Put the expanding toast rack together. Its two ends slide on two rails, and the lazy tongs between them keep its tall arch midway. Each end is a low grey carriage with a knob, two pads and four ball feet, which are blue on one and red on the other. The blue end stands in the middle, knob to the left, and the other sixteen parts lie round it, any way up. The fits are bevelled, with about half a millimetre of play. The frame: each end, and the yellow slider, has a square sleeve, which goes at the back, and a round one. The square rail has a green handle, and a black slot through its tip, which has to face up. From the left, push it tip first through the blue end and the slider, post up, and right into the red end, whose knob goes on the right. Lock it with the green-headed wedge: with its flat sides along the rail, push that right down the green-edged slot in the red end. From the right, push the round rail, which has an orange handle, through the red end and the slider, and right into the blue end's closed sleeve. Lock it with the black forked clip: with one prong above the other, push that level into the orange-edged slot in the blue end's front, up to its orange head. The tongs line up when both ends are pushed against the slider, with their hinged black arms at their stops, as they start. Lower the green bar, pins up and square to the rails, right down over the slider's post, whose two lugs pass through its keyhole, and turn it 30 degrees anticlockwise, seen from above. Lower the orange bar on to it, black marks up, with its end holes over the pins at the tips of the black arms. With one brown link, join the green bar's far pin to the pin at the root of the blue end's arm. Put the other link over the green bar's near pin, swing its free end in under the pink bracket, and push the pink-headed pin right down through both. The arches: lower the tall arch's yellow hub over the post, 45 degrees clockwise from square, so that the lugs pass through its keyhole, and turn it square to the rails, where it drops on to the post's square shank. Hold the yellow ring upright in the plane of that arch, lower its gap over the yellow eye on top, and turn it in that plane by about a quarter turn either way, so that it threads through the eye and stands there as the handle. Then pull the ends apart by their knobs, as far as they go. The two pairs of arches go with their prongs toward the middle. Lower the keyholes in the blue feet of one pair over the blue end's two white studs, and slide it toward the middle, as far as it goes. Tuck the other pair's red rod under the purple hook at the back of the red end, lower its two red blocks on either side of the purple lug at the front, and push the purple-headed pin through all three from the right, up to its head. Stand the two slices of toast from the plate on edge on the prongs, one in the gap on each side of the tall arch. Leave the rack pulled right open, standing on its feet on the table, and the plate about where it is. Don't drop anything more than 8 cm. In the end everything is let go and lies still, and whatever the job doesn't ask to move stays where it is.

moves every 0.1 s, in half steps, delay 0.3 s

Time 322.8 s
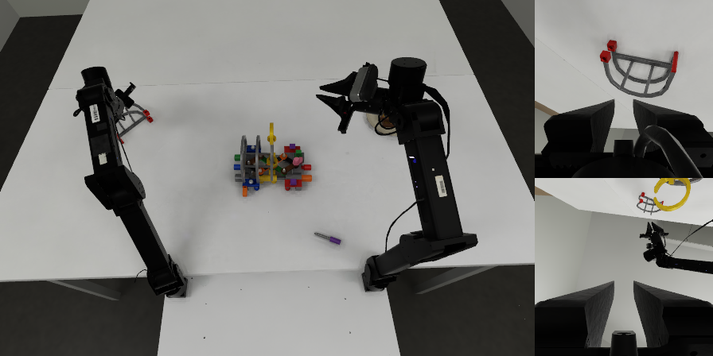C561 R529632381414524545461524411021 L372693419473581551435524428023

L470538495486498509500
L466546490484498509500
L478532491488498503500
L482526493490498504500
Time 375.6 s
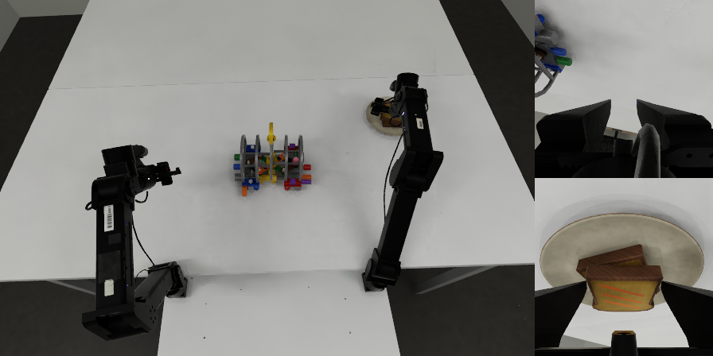C561 R610719435518587546407500538074 L424684359513575565402521496032

R500504498498500500460
R500484498
R500464498
R500448498
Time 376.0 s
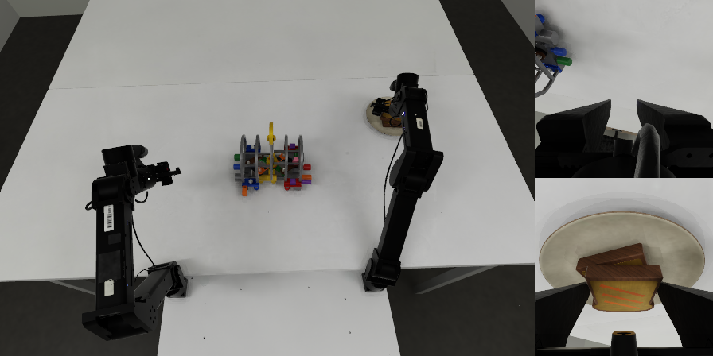C561 R610718435519587546407500538074 L424684359513575565402521496032

R498442500
R498468498
R498492496
hold
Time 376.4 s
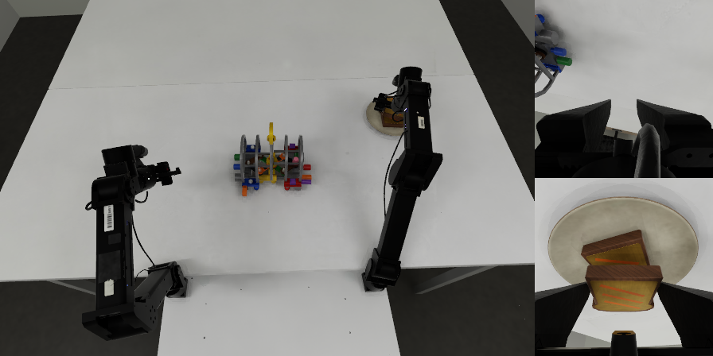C561 R610709435519587547407500538074 L424684359513575565402521496032

hold
R498492502
R498492502
R500494502
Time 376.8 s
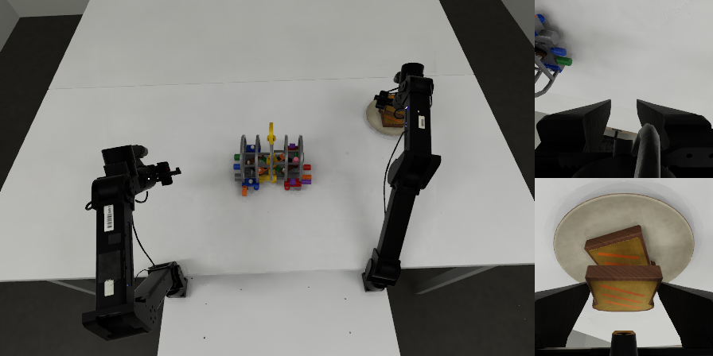C561 R610710434518587545407500538074 L424684359513575565402521496032

R500494502
R500494502
R500494502
R500496500
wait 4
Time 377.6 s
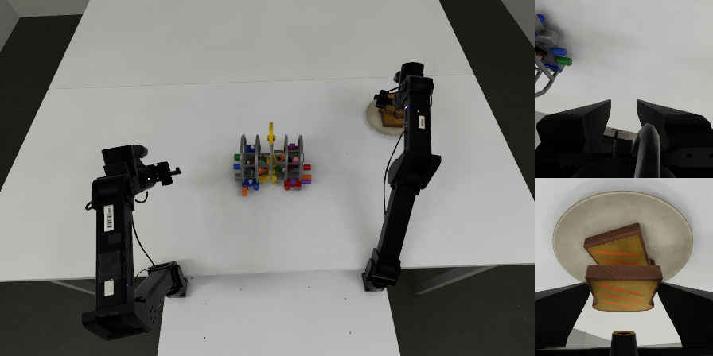C561 R610709435519587546407500538074 L424684359513575565402521496032

R474490501504502510490
R448480499507506520490
R426474496509508528490
R424474494507508530490
R428476493505510530490
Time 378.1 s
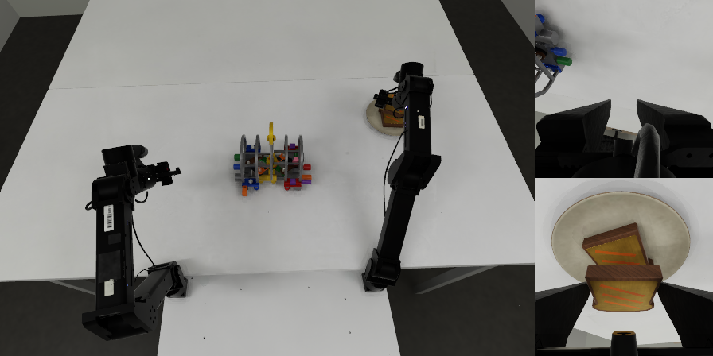C561 R606708435516587547408495539074 L424684359513575565402521496032

R430478489503510530490
R429476487501510530490
R429476485500508532490
R429476483498508532490
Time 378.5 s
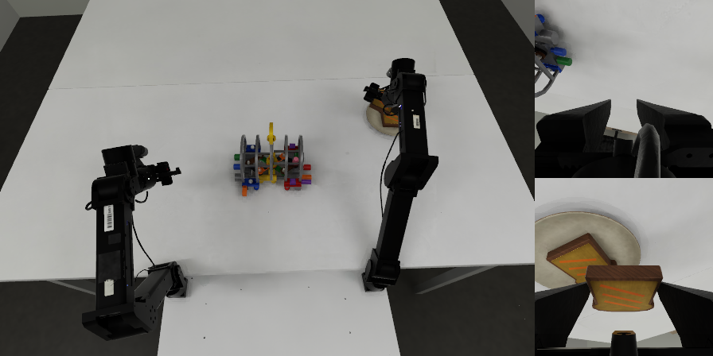C561 R591701434502586551414476544074 L424684359513575565402521496032

R431474481499510530490
R431474479497510530490
R431474477494508532490
R433476475492508532490
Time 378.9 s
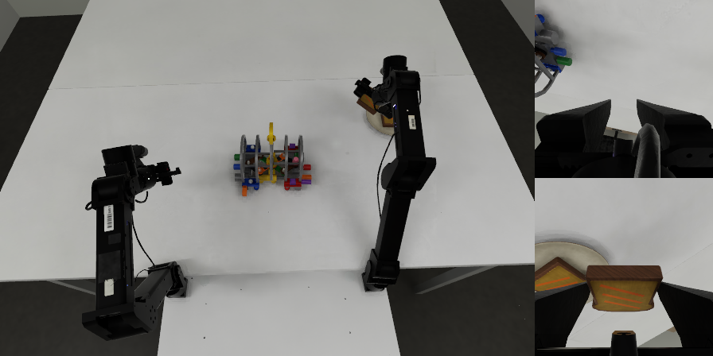C561 R578696431489585552422460548074 L424684359513575565402521496032

R433474471493508530490
R433470469493508530490
R433470469491508530490
R436476467489508529490
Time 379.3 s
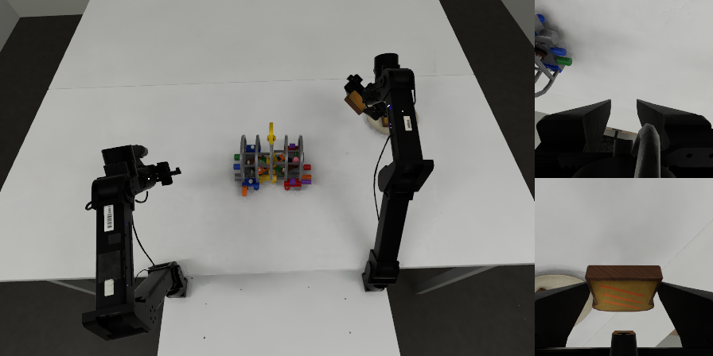C561 R567692427478584550432450553074 L424684359513575565402521496032

R438476465489508529490
R438472461487506529490
R438470461487506529490
R440472459485506529490
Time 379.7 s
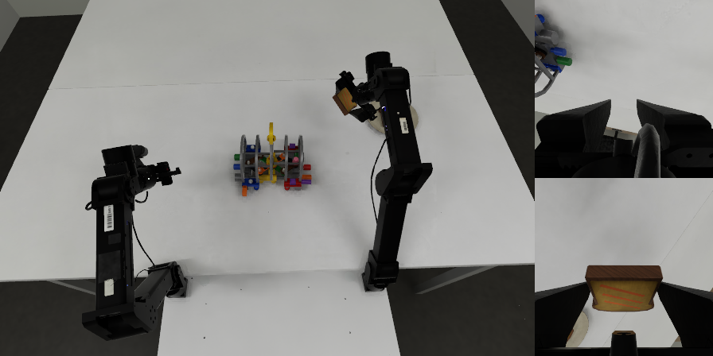C561 R554685421465581548446441560074 L424684359513575565402521496032

R442472457483506529490
R444474455481506529490
R444474451481506527490
R444472449481506527490
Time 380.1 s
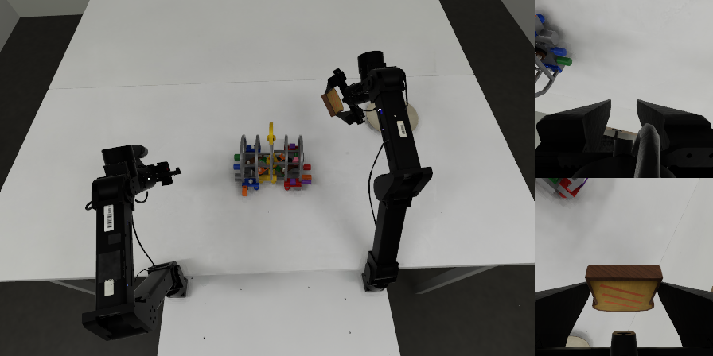C561 R544679415455578544457438566074 L424684359513575565402521496032

R446470449479504527490
R448470449477504527490
R450472448475504525490
R451468444475504525490
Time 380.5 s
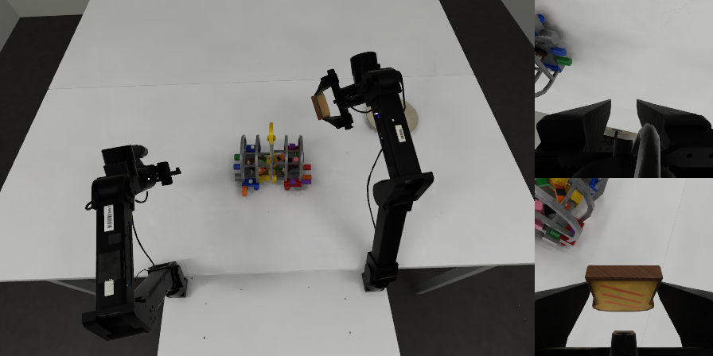C561 R532673406442573537471440575074 L424684359513575565402521496032

R453468442475502525490
R455470440473502523490
R457472440471502523490
R457476438469502523490
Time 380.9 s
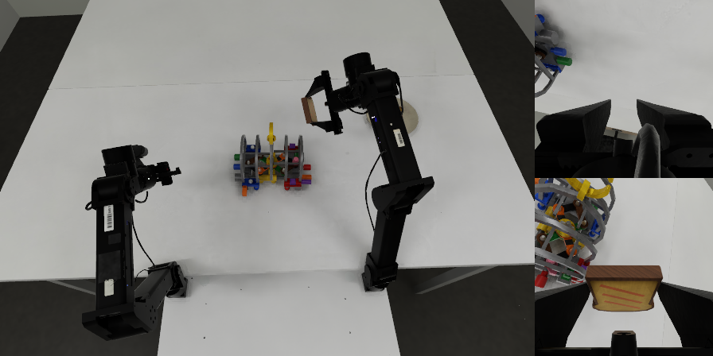C561 R525667398434569530480446582074 L424684359513575565402521496032

R459478434469500523490
R459488432467500522490
R457496434465500522490
R459508436465500520490
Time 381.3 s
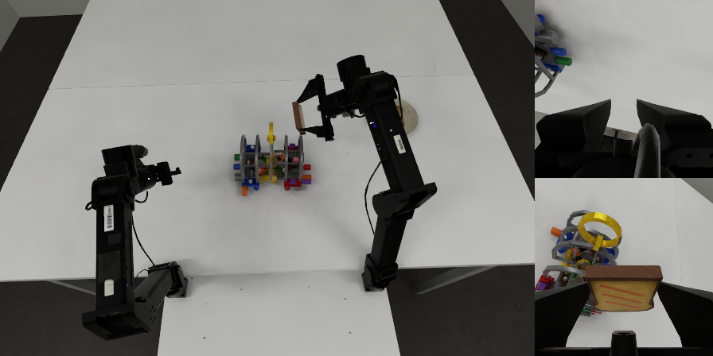C561 R517663387426564520487457590074 L424684359513575565402521496032

R463518436467500520490
R478510461479500515490
R481510469483498513490
R484518465481498511490
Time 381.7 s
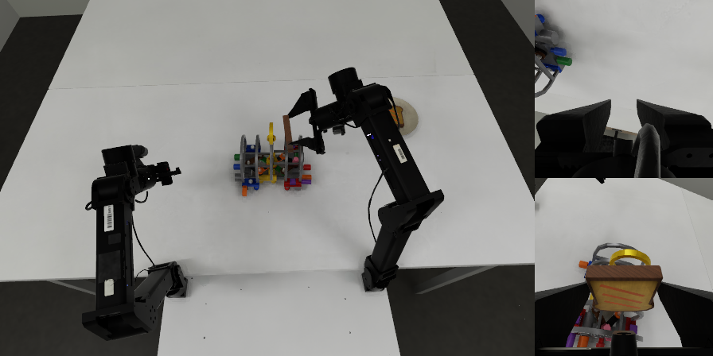C561 R510665375419558508492476597074 L424684359513575565402521496032

R486522461480498509490
R489508473488498507490
R493506480490498508490
R493510478490498508490
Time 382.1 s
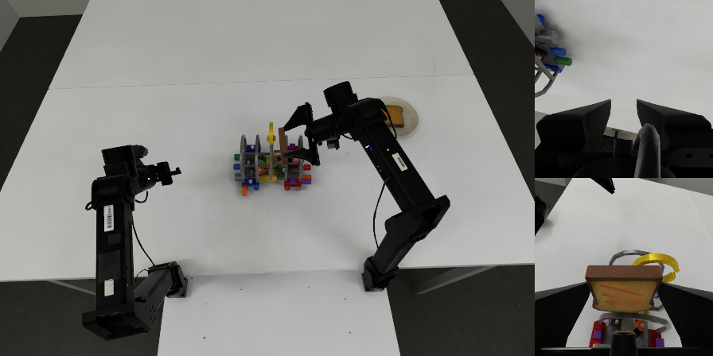C561 R507669369416555503493485599074 L424684359513575565402521496032

R493510476490496508490
R493506480490496506490
R495504482492498506490
R495506480492498506490
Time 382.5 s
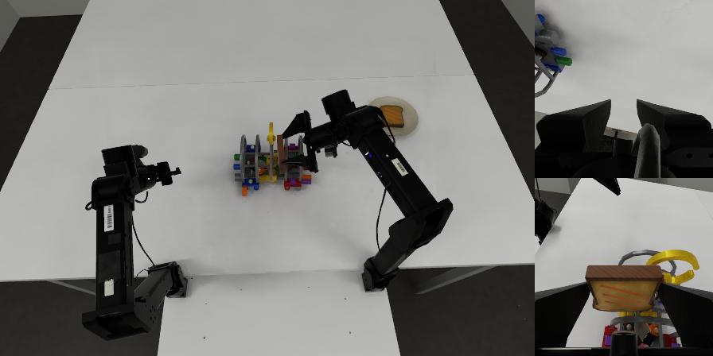C561 R506672366415553500493489599074 L424684359513575565402521496032

R495504480492498506490
R495504482492496506490
R497500488492496504490
R498498490494498504490
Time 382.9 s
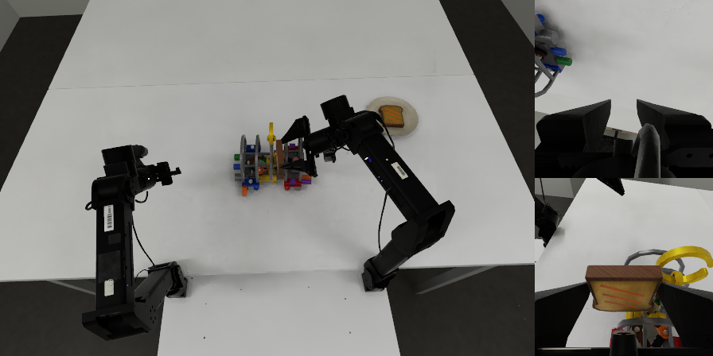C561 R506673364415552499494491599074 L424684359513575565402521496032

R498498492494498504490
R498496492494498504490
R498496492496498504490
R498496492
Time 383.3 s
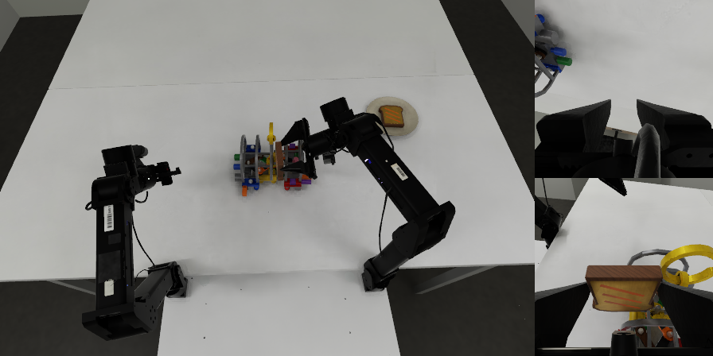C561 R505674363414551498493492599074 L424684359513575565402521496032

R498498494
R500498496
hold
hold
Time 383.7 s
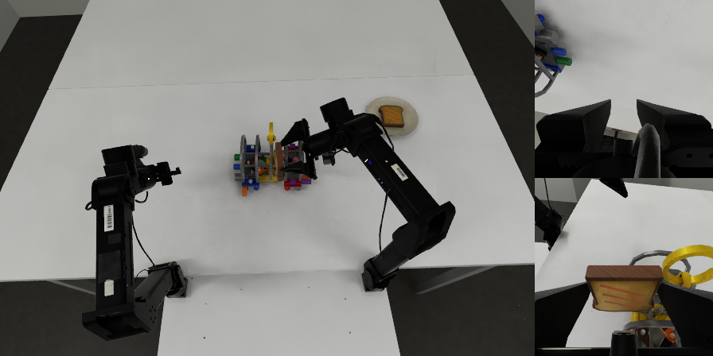C561 R505674363414550497493494600074 L424684359513575565402521496032

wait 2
R501514524
R502526548
R501536562
R503532560504502500490
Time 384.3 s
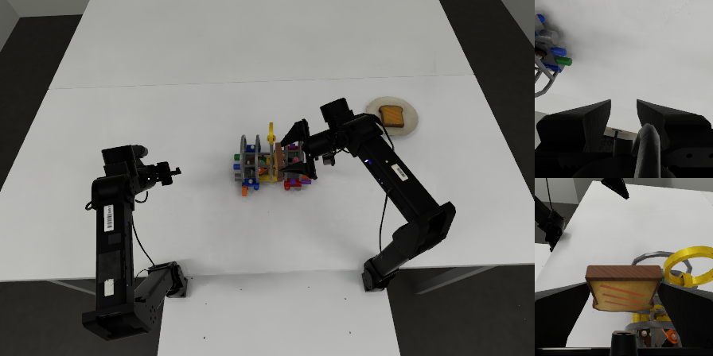C561 R505675364413550496492495600074 L424684359513575565402521496032

R500516538
R500512534
R500514536
R500520536
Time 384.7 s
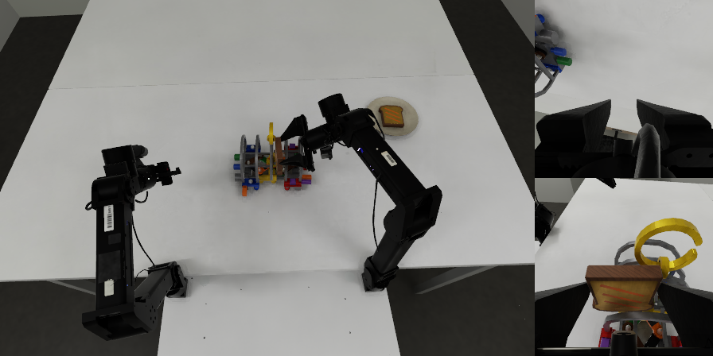C561 R505680374413550497494496600074 L424684359513575565402521496032

R501514524
R499512518
R499512518
R499512518
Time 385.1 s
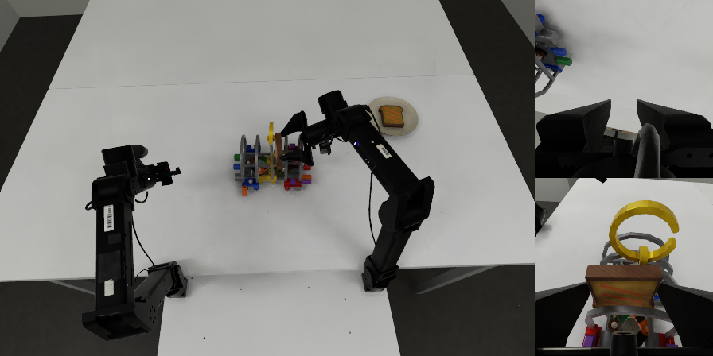C561 R506683379413550497494495600074 L424684359513575565402521496032

R499512516
R497508512
R498512508
R500514506
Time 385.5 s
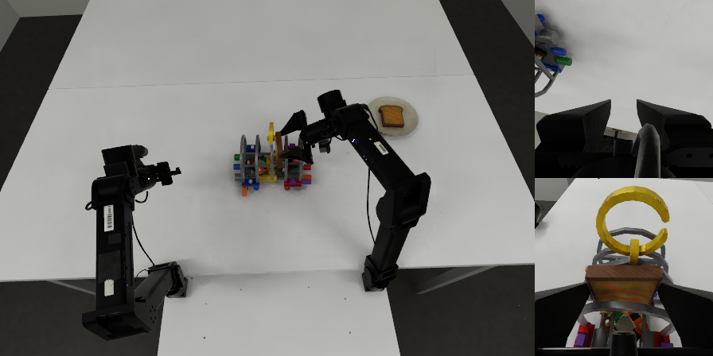C561 R506685381413550497494495600074 L424684359513575565402521496032

R500512504
R502512506
R502512506
R502512506
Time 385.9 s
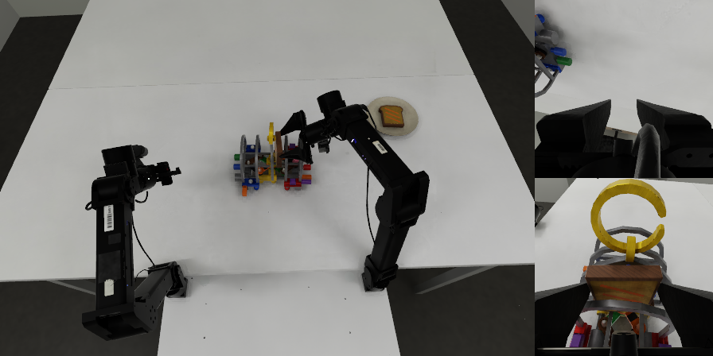C561 R505686381412548496493495600074 L424684359513575565402521496032

R502512506
R504512508502502494490
R504510506
R502510506
R502510504
R502508504
R504508504
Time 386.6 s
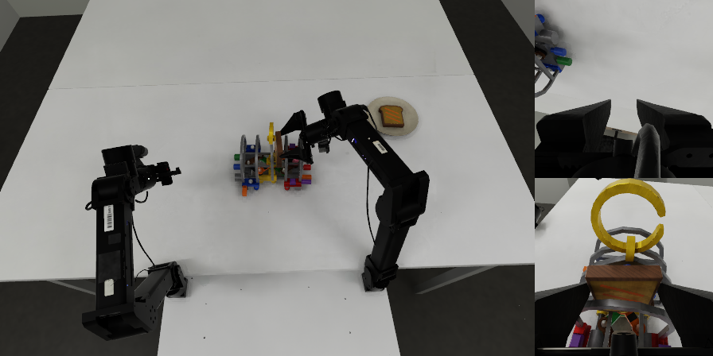C561 R505686382412548496493495600074 L424684359513575565402521496032

R504508504
R502508504
R502508504
R504508504
R504508504
R502508504
R502508504
R502506504
R502506502
R502506502
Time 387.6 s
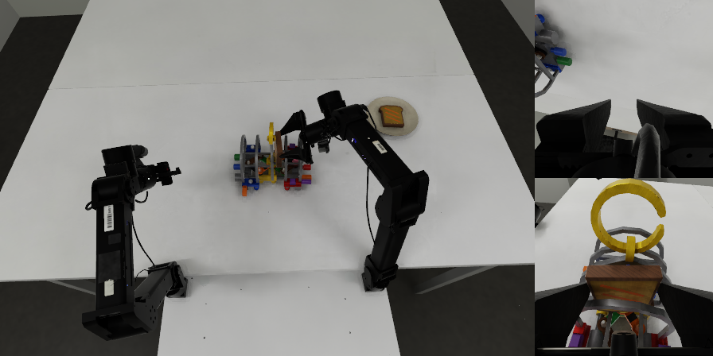C561 R505686381413548496493494600074 L424684359513575565402521496032

R502506502
R502506502
R502506502
R502506502
R502506502
R500502500500500500515
R500500500500500500515
R514490499500500502512
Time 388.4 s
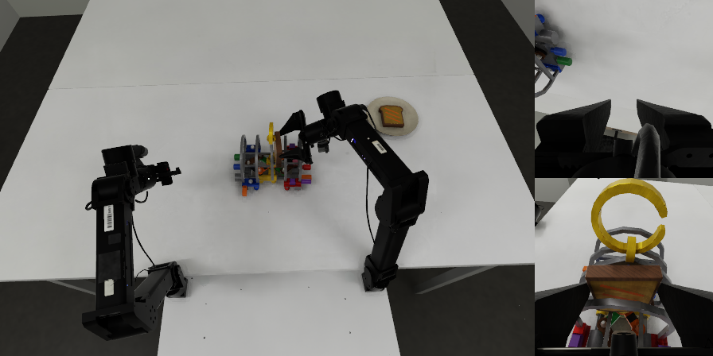C561 R505686382413549496493494600074 L424684359513575565402521496032

R524474491496498506500
R532470492496498506500
R520472491498496506500
R514472491498496508500
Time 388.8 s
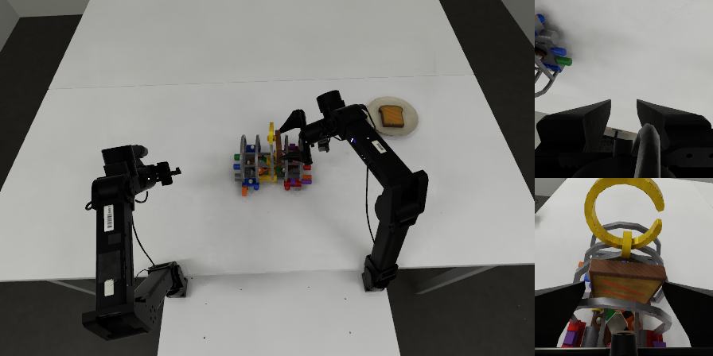C561 R507687383414551498494493600087 L424684359513575565402521496032

R510470490498496510500
R510468490497496512500
R503458484495494518500
R499454480495492520500
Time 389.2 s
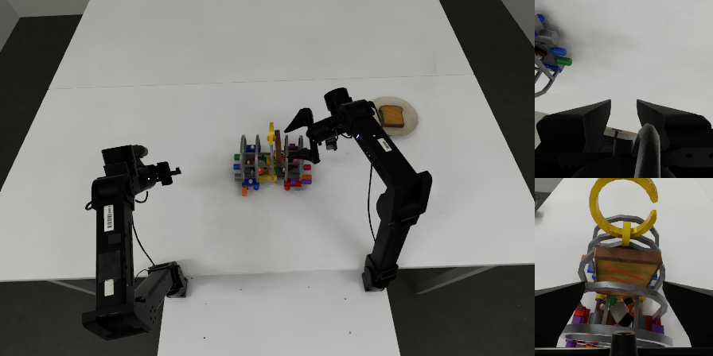C561 R513687384417556501496493600087 L424684359513575565402521496032

R497454480495492520500
R495452480495492522500
R491454480495492522500
R487458481495492522500
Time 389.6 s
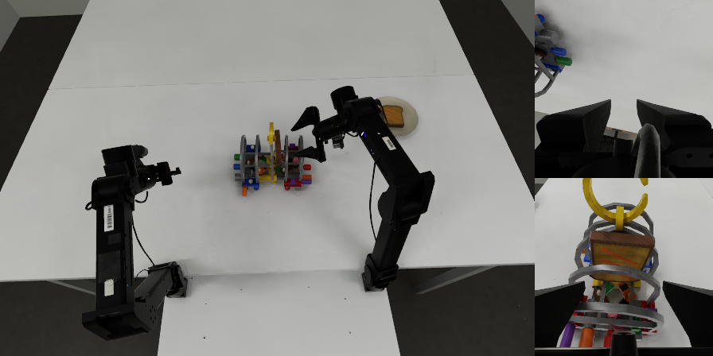C561 R516687385418557501496493600087 L424684359513575565402521496032

R485460481495494522500
R483458481495494522500
R483458481495494522500
R483456483497494522500
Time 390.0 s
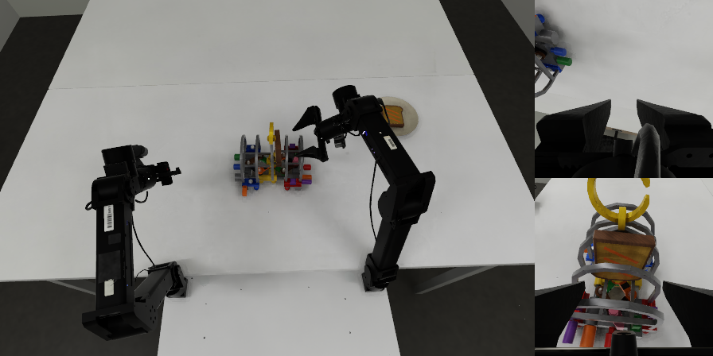C561 R517686384418557500495493600087 L424684359513575565402521496032

R487462483497494518500
R489472487497496514500
R492482492496496510500
R496490496498498506500
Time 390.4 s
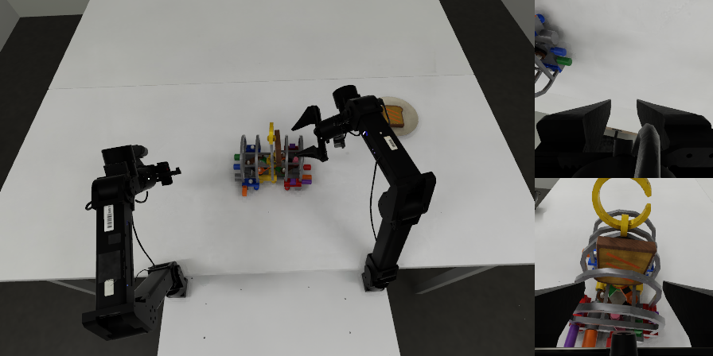C561 R516683383415553499494492600087 L424684359513575565402521496032

R498498498
R498502498
hold
hold
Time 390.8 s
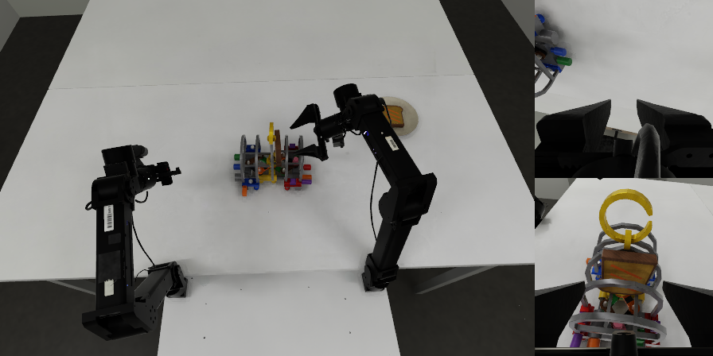C561 R515681382413550497493494600087 L424684359513575565402521496032

hold
R511492513512498499500 L523494515504496496500
R523486523524498495500 L545488532508494492500
R537486532535498490500 L556484541513494489500
R542490534539496486500 L556484539513492489500
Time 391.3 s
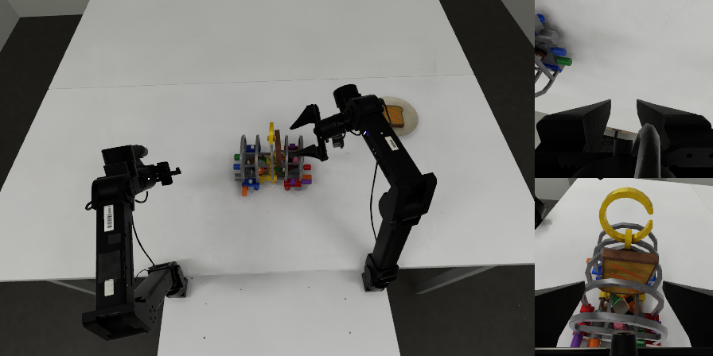C561 R515680383413549498493492599087 L425684359513575565402521496032

R544488534541496482500 L558484535511492486500
R544488534541496482500 L559480531511490485500
R546488532541494480500 L561480525511492483500
R548488532541494480500 L563476523513492481500
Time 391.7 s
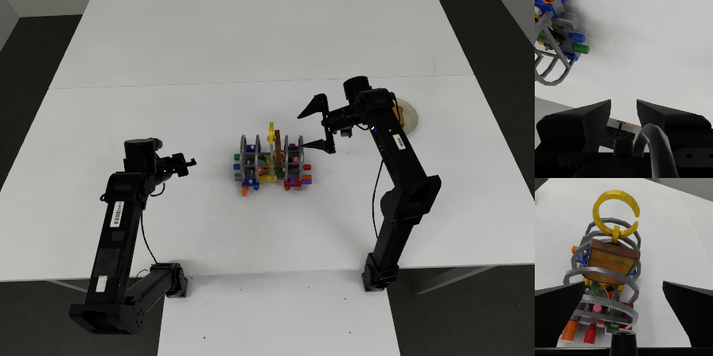C561 R523676389416554509490469595087 L437681366517568571404529496032

R551488530539494478500 L565476519511494481500
R553486529539494476500 L565480515511494479500
R553486527539492474500 L566478509509494478500
R555486525537492474500 L566476507509494476500
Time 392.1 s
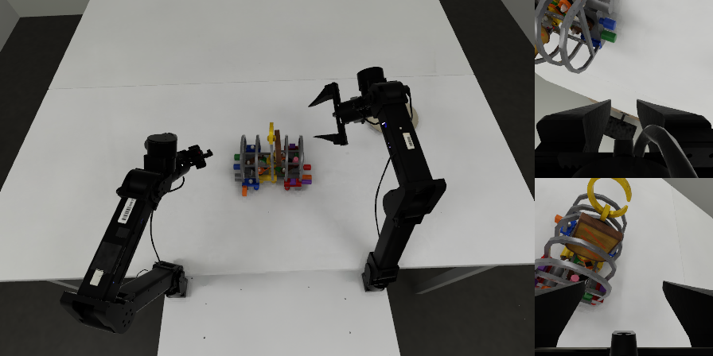C561 R531672395422558521484447583087 L450677370523561576409540495032

R555486523535492472500 L564476503509494476500
R557486523535494472500 L564476501509496476500
R559488521536492470500 L564478495505496474500
R559486521534492468500 L564480493505496474500
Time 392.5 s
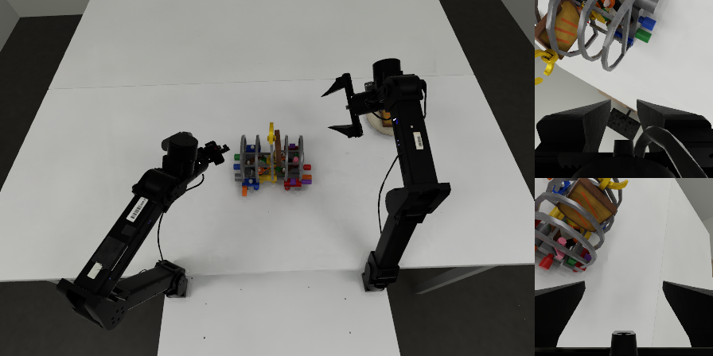C561 R542667399430563533472432568087 L464673371530553579416554497032

R561496527534492466500 L565478487505496474500
R560510533532492465500 L563476485503498472500
R560524543530492465500 L561478481501498472500
R558532551530492465500 L561478479501498472500
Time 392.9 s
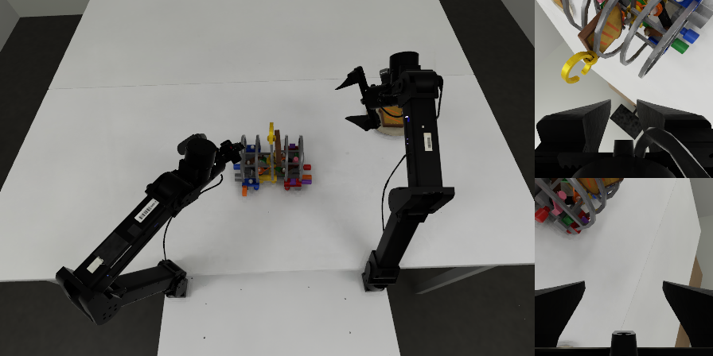C561 R553664403440566545455426549087 L479669368540544581427568499032

R554542553526494467500 L561478475501500472500
R550542552526494469500 L559478473499500470500
R550544550523494471500 L558480469497500470500
R550542548523494471500 L556480467497500472500
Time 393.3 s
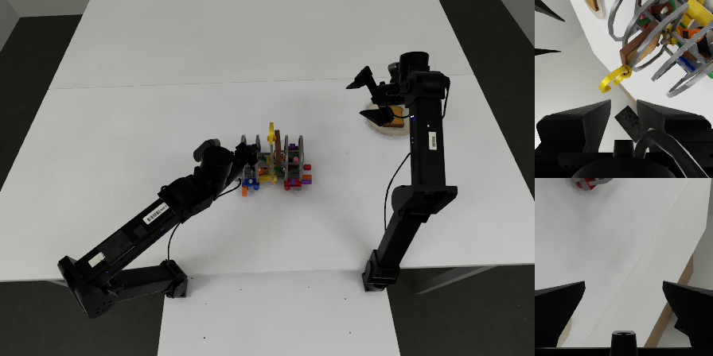C561 R562670410450568553442428538087 L490665364547536580439579500032

R552544547521494471500 L552480464495500472500
R552546545520494469500 L548482464495502472500
R552548541520494469500 L527488479497500482500
R554550539520496469500 L508496496498498494500
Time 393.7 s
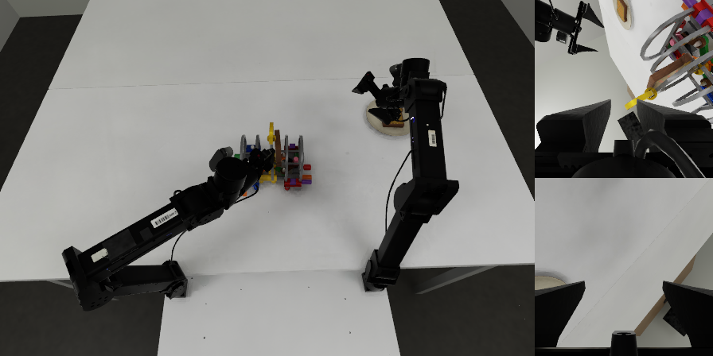C561 R571679417458569559430434527087 L502661357555528579455589500032

R554548537520496467500 L498504502
R556546533520496467500 L498504502
R557546529518494467500 L498504502
R557546527516494465500
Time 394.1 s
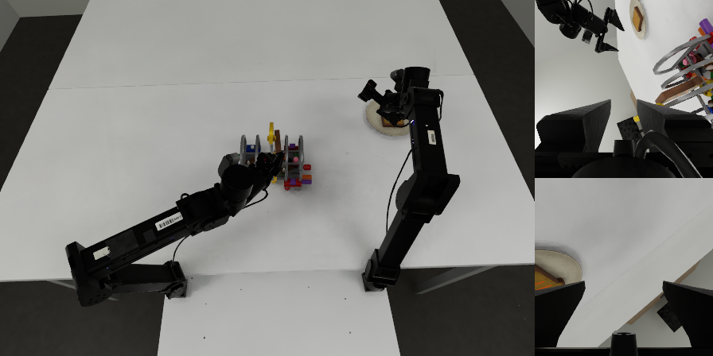C561 R580690423469570565419445520087 L505659354558525578463593498032

R559546523516496465500
R559550519514496465500
R557550515514496465500
R557548513514496463500
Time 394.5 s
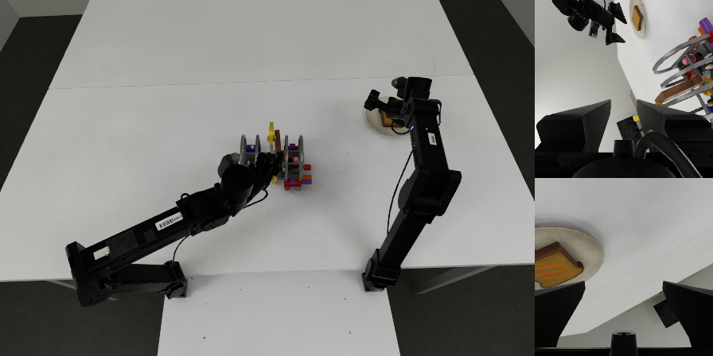C561 R590700426480569570409460513087 L505659354557525578462593498032

R540528510509498474500
R536520508507498476500
R538524504507498476500
R536530502505498476500
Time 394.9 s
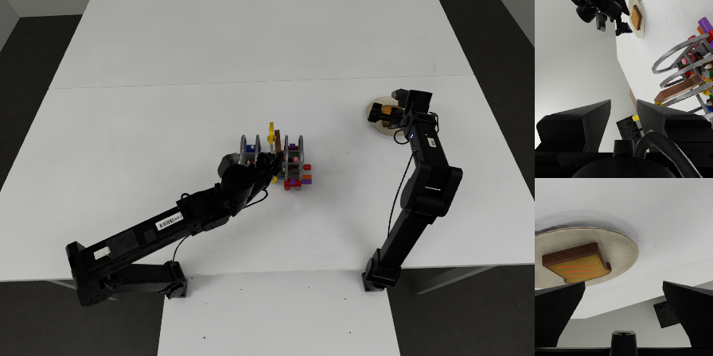C561 R600709427491568573403477510087 L505660354557525578462593498032

R526516505505498482500
R522512503505498486500
R520514501505500486500
R518514501505500486500
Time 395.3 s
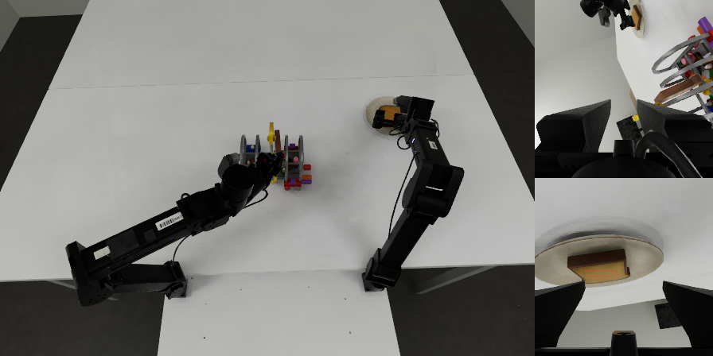C561 R605714426498567575401488508087 L505660354557525578462592498032

R520508503505500488500
R518506503505500488500
R516508501503500488500
R516510501502500490500
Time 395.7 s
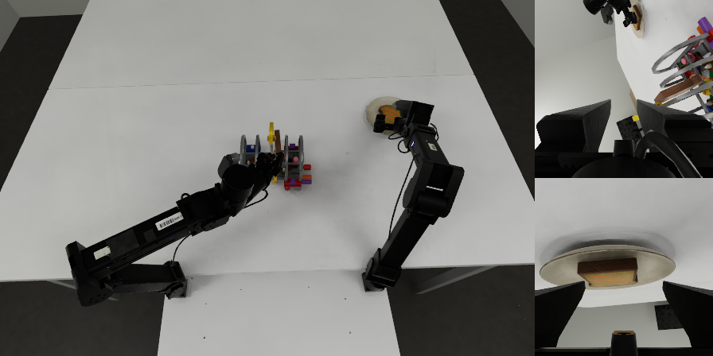C561 R607716426500566575400493507087 L505660354557525578462592498032

R516506503502500490500
R512502503502500492500
R508502502
R506502502
